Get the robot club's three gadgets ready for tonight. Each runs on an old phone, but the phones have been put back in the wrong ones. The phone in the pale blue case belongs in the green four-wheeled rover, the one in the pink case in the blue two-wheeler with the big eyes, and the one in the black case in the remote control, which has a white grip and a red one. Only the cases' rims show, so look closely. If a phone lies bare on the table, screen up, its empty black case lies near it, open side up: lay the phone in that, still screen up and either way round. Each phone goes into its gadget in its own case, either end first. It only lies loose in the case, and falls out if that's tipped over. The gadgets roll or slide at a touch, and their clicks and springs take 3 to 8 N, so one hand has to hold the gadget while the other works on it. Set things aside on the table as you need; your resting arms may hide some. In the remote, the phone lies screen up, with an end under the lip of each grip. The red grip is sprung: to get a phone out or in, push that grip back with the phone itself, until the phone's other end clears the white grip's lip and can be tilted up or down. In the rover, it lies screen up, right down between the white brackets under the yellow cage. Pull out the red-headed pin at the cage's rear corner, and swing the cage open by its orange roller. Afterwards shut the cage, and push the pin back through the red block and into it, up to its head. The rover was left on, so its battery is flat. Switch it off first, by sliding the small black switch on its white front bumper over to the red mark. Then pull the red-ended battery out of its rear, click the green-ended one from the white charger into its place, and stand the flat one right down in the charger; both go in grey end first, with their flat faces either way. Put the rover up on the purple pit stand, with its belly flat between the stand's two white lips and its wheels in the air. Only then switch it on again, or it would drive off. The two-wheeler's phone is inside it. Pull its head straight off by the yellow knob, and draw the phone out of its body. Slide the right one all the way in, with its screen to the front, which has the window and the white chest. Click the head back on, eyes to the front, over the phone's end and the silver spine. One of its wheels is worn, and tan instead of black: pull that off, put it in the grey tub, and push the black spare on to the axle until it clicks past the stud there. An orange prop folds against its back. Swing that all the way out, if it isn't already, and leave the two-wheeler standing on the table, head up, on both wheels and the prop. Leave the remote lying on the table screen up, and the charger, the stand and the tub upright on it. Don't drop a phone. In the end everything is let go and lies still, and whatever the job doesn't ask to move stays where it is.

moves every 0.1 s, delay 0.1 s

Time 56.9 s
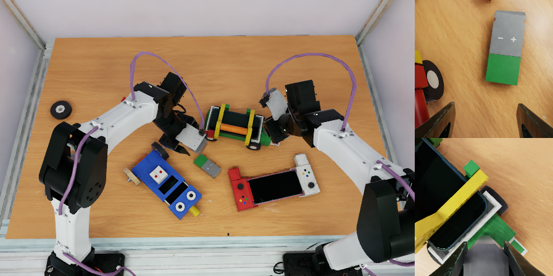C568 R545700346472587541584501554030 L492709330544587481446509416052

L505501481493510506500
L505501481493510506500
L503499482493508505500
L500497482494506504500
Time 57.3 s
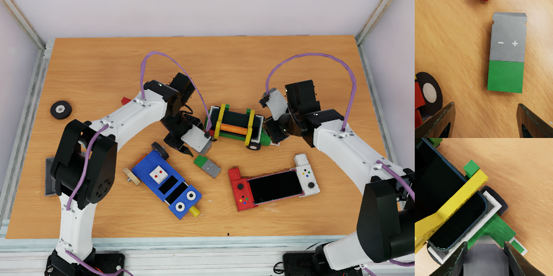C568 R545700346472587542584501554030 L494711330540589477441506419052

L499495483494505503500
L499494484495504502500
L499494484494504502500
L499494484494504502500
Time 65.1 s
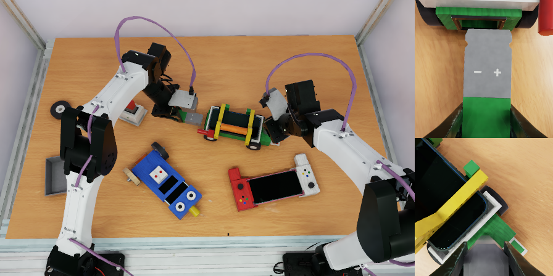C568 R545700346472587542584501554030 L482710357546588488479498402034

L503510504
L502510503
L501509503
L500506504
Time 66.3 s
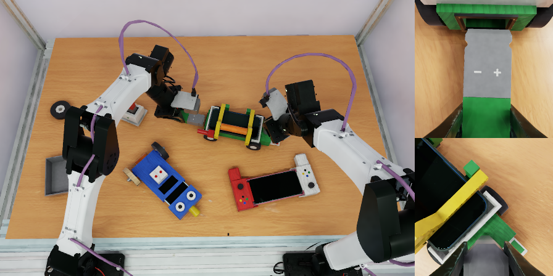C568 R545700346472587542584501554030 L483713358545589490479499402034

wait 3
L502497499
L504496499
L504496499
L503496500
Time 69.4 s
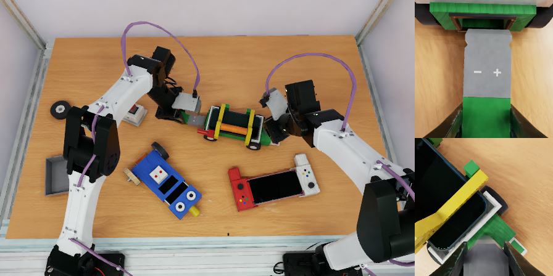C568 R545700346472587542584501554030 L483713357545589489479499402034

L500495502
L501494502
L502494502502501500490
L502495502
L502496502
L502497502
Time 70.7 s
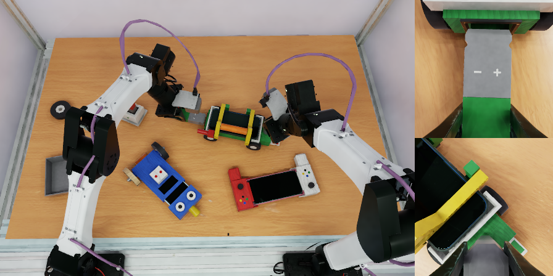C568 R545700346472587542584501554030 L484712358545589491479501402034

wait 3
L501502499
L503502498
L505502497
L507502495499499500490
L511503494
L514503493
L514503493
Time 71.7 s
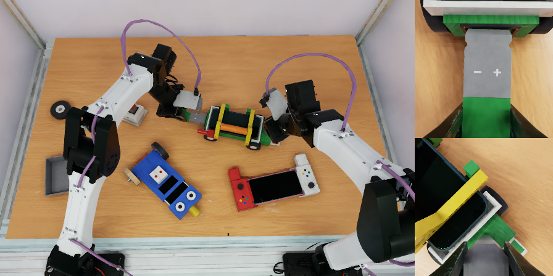C568 R545700346472587542584501554030 L485712358544589491479501402034

L515502494
L517502494
L518501495
L519501495
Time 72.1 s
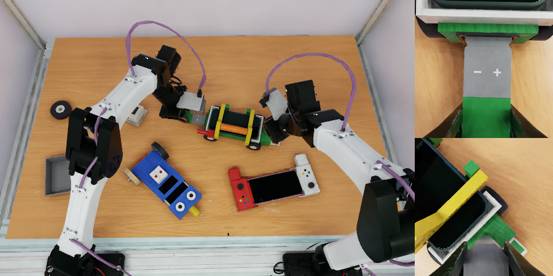C568 R545700346472587542584501554030 L487712357542590491479500402034

L516501495
L513501496499500497490
L511501497499500497490
L510501497499500497490
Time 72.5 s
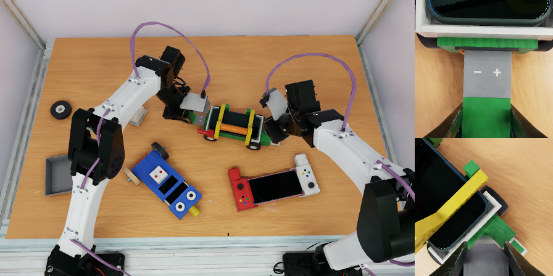C568 R545700346472587542584501554030 L488712356542590492480500402034

L510501497499500497490
L510501497499500497490
L509501497499501497490
L508501498499501497490
L506501498499501497490
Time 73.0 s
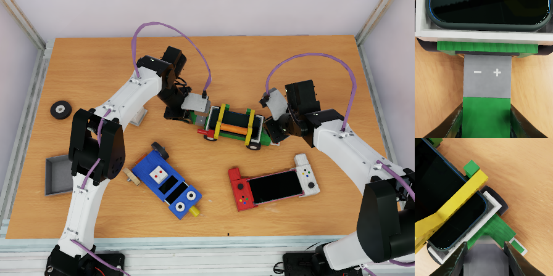C568 R545700346472587542584501554030 L489712356542590492480501402034

L506501498499501497490
L506501498499501497490
L505501498499501497490
L504501498
L504501498
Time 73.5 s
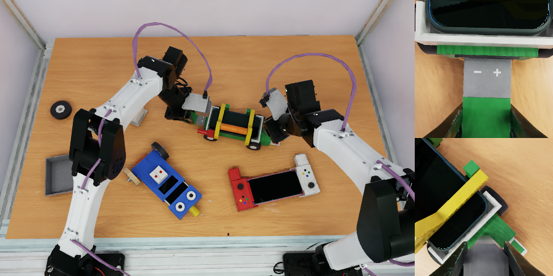C568 R545700346472587542584501554030 L490712356543590492480501402034

L503500498
L502500499
L501500499
hold
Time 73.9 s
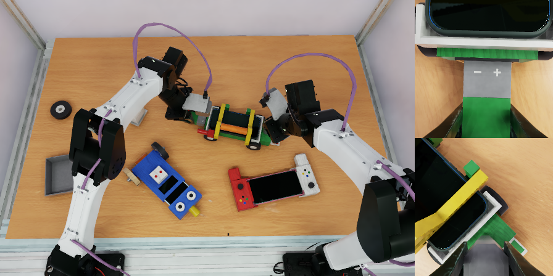C568 R545700346472587542584501554030 L491713356544589492480501402034

hold
hold
hold
hold
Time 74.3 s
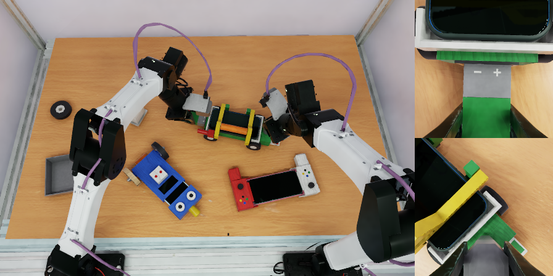C568 R545700346472587542584501554030 L491713356545589491480501402034

L506500499
L513499498
R492496502502497503490 L524496495500502497490
R483492503504495506490 L533493491500503495490
R476487505505493508490 L535489489500504493490
R470483506506491511490 L537486488500505490490
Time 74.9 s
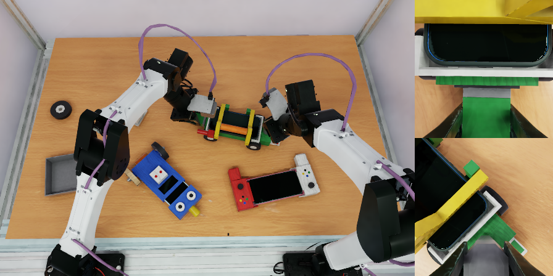C568 R545700346472586542584501555030 L496713355547588490478500402034

R464480507508489514490 L540483486500506488490
R457476508509487516490 L545480484500508486490
R458476508509488516490 L544480484500508486490
R458476508509488516490 L544480484500508486490
R468481507507491513490 L534484489500505490490
R476485506506493510490 L526486492500504492490
R482487506505495508490 L520489495500502494490
R483488505505495507490 L518489496501502495490
R488490505504497506490 L514491497501501497490
R491492504503498504490 L511493499501501498490
R494494503503499503490 L508494500501500499490
R496495503502499502490 L506495501501499500490
R499497503502500502490 L503496502501499501490
R501498502501501501490 L501497503501498502490
R504499502501502500490 L498498504501498503490
R504500501 L497498504501498503490
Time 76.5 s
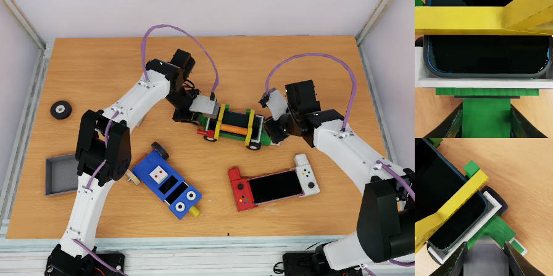C568 R545700346472587541584501555030 L497713355547588490478500402034

R503500501 L497498504501498503490
R502500501 L497498504501498503490
R502500500 L497498504501498503490
L497498504501498503490
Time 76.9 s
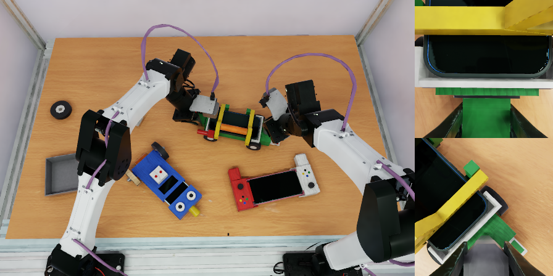C568 R545700346472587542584501555030 L497713355547588489478500402034

L497498503502498503490
L497499503501498503490
L497499503501498503490
L497499503502499503490
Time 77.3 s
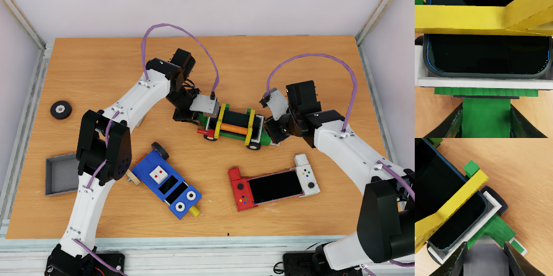C568 R545700346471586542584502554030 L497713355547588490479500402034

L498500502502499503490
L498500502
L498500502
L498501502
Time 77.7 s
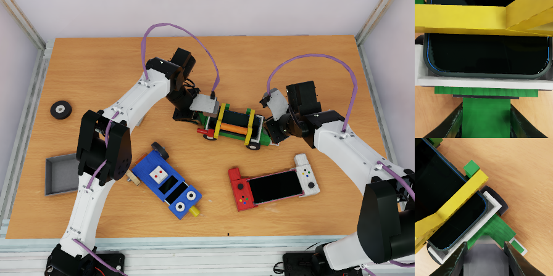C568 R545700346471586542584502554030 L497712355546588490479500402034

L498501502
L498501502
L497500502
L497500502
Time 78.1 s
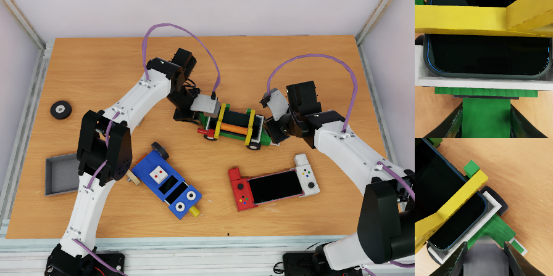C568 R545700346472586542584501554030 L497713355545589490479500402034

L497500502
L497500502
L497500502
L497500502500500500517
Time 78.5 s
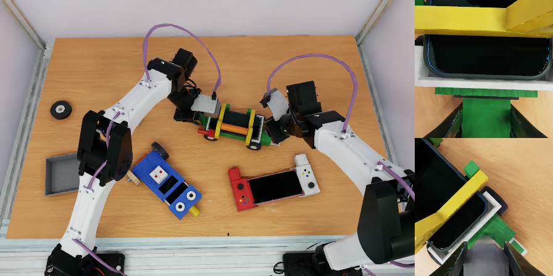C568 R545700346472586542584501554030 L497713355545589491479500402034

L497500502500500500517
L497500502500500500515
L497500501
L498500501
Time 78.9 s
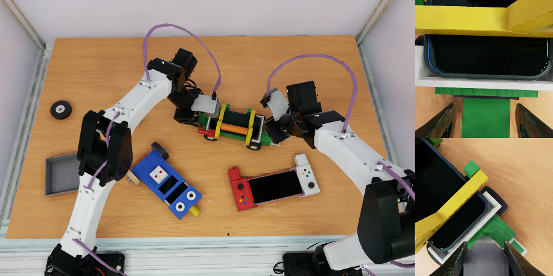C568 R545700346472586542584501554030 L497713355545589491479500402050

hold
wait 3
L499501499
L499501499
L499501499
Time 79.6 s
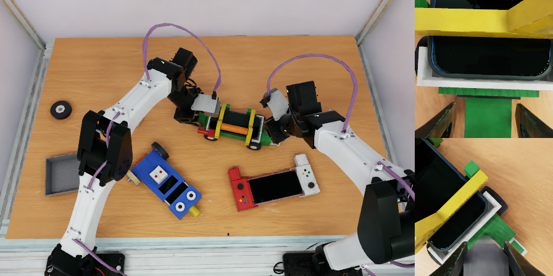C568 R545700346472586542584501554030 L497712355545589491479501402050

L492489499
L485477499499499500500
L482470492500493500495
L479468484500486499495
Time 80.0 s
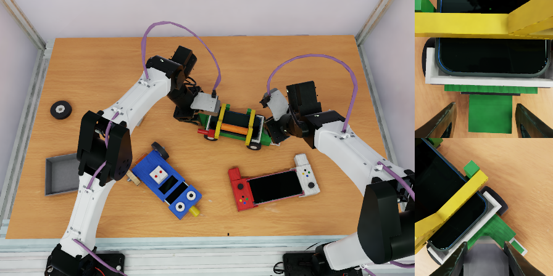C568 R545700346472586542584501554030 L494708354545589491481500402047

R497497502499499497490 L481470475500480499491
R494494503498497495490 L488474476502475498494
R491494511499493495490 L492481480503472497490
R487494519499489498490 L493488481502471498493
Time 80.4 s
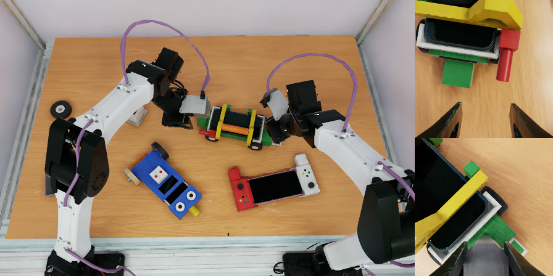C568 R545699347473587541583499556030 L487698344546589501502500400036

R484495523500486499490 L496490483502472498490
R483496523500485499490 L499490485502474498493
R482496522500485499490 L501494490502479498495
R482496521500484499490 L501499495502483498500
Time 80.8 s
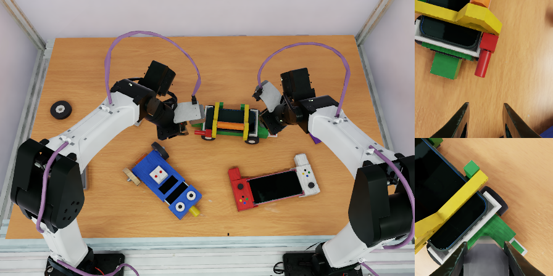C568 R541699353469587537575498567030 L486694337545588511521501402027

R480496520500484500490 L501505499502487498500
R479496519501484500490 L501510499501490499500
R478495519501484500490 L502512500501493499500
R476495518501483500490 L503511501501495499500
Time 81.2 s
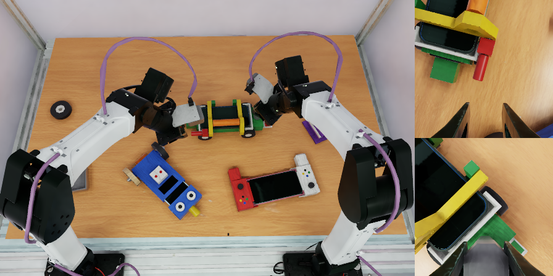C568 R536699359464587532564498577030 L485695336545588515531501405027

R476495517501483500490 L504511501501497499500
R477495514501485500490 L504510501
R480495511501487500490 L504509501
R483496509501489500490 L503510500
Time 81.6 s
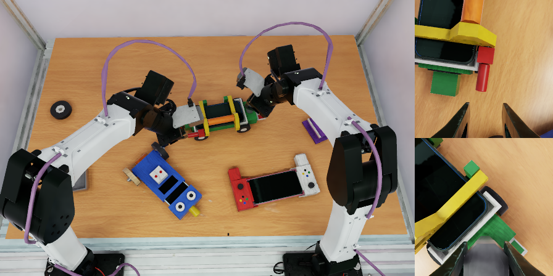C568 R530699364460588527553498585030 L485696337545588517532501405027

R485496508501490500490 L503512500
R486497507500491501490 L503513499
R487497506500492501490 L503512499
R490500504500494502490 L503511499
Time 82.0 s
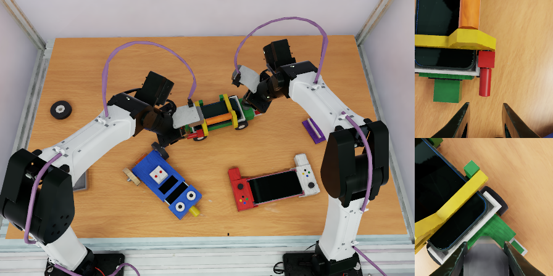C568 R528699366458588524546498589030 L485697337545587517532502405027

R493502503500496504490 L503510499
R495503503499497504490 L503510499
R495503503500497503490 L502509499
R494503502499497503490 L502507500
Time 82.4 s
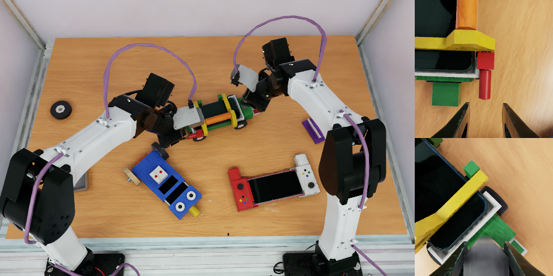C568 R527699367456587523545499589030 L486699337545587518533502405027

R495501501500497502490 L501505501
R496500501500498502490 L500504501
R496501501 L499504499
R496501501 L499504499
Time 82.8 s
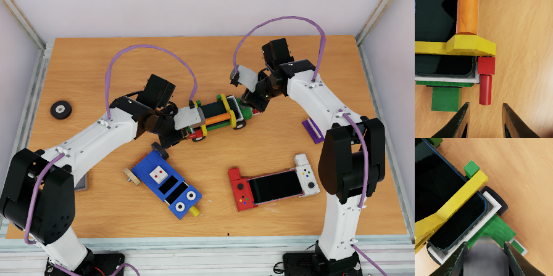C568 R527700367456587523545499589030 L486699337546587519533503406027

R496501501 L499504499
R497500501 L499504499
R498499501 L499502499
hold
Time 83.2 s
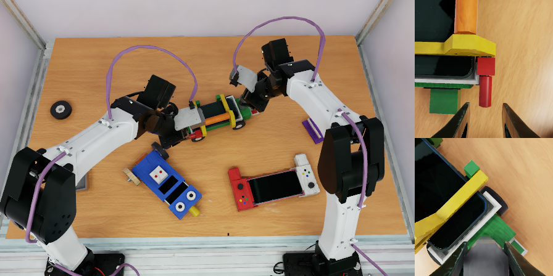C568 R526700367455586523543499590030 L486700337545587518533502406027

hold
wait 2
L500504500
L501508501500500499500
L501513502
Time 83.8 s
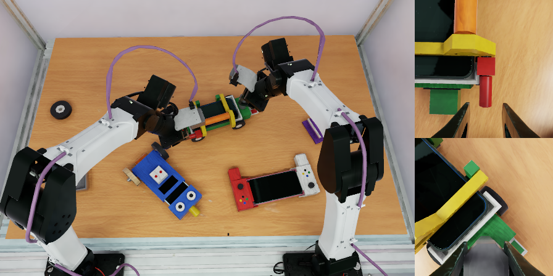C568 R526700367455586522543499590030 L486700337545588518533502406027

L502515504500500498500
L503511505
L505507506501500497500
L506505505502500497500
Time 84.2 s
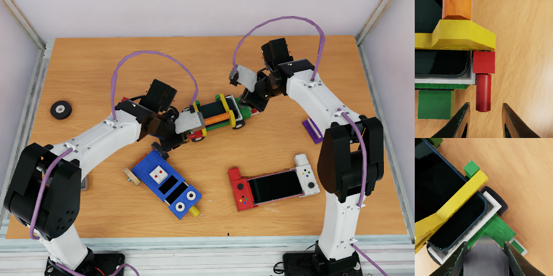C568 R526700367455586522543499590030 L486705337545588517533501406027

L506505504502500497500
L506507503
L507507503
L507505503
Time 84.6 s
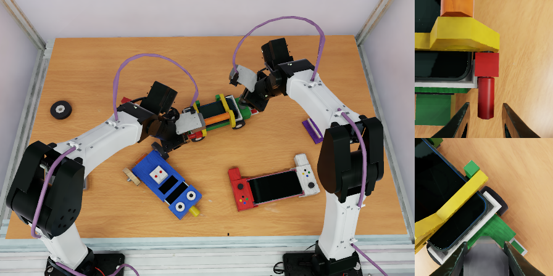C568 R526700367455586522543499590030 L486707337545588517533502406027

L506502502
L505500501
L504499501
L504499501
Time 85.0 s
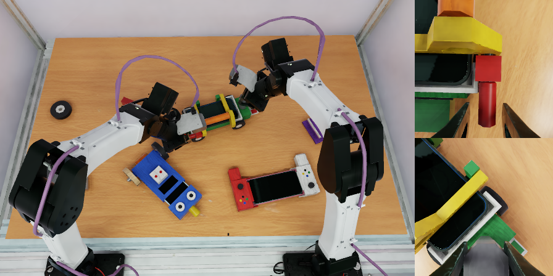C568 R526700367455586522543499590030 L487708338545587518534502406027

L504499501
L504499500
L503499500
L502500499
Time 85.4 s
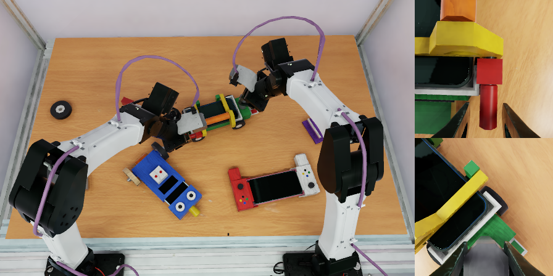C568 R526700367455586522543499590030 L487708338546587519534502406027

hold
hold
hold
hold
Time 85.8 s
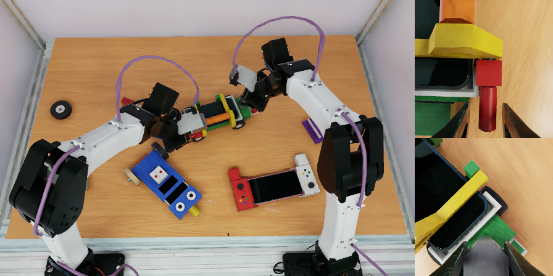C568 R526700367455586522543499590030 L487708338546587519534502406027

hold
L500500500499500500473
L500500500500500500473
L500500500500500500487
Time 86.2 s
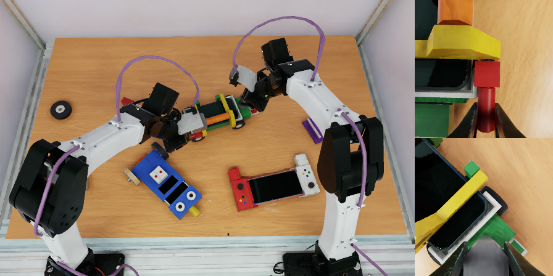C568 R526700367455586522543499590030 L488708338547587518533502406012

L500500501500500500489
L500500500500500500489
L500500500500500500489
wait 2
L497500500
L494500499
L491500498
L489500497
L487500496
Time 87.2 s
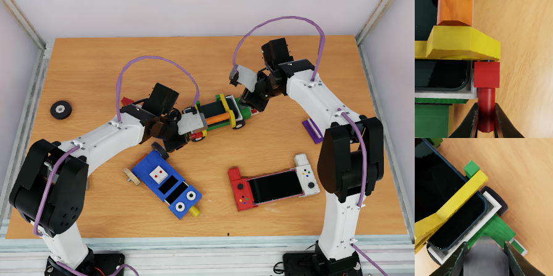C568 R526700367455586522543499590030 L488708338548586518533501406012

L484499495
L485499495
L485499495499499503490
L485499495499499504490
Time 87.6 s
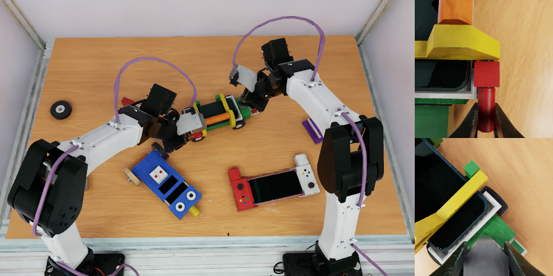C568 R526700367455586522543499590030 L488708338550585518533501406012

L485499495499499504490
L485499495499499504490
L485499495499499504490
L486499495499499504490
L490499497499499503490
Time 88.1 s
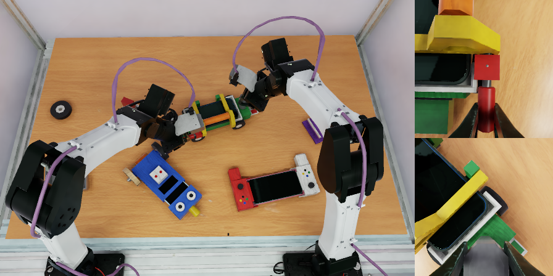C568 R526700367455586522543499590030 L485708337549586518533501406012

L495499498
hold
hold
hold
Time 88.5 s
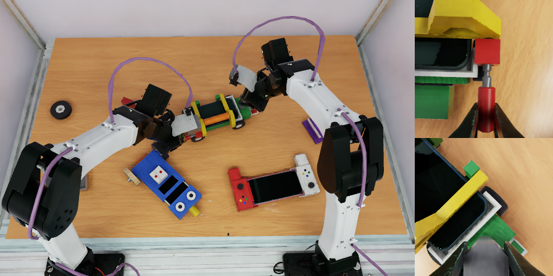C568 R526700367455586522543499590030 L484708336547587517534501406012

hold
hold
R500500500500499500527 L501500501500500500515
R500500500500499500527 L501500501500500500515
R500500500500499500522 L502500501500501500513
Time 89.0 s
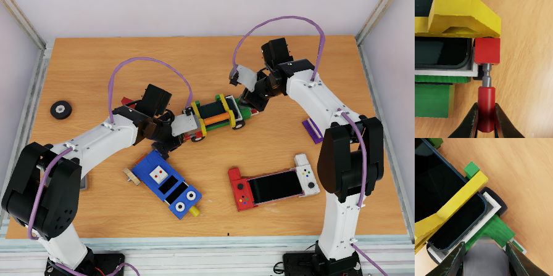C568 R526699368454586523543499590054 L483708336546587517534500406025

R501504497 L503498503
R502506496 L504497505502501498500
R502506496 L504497505502500498500
R502506496 L504497505
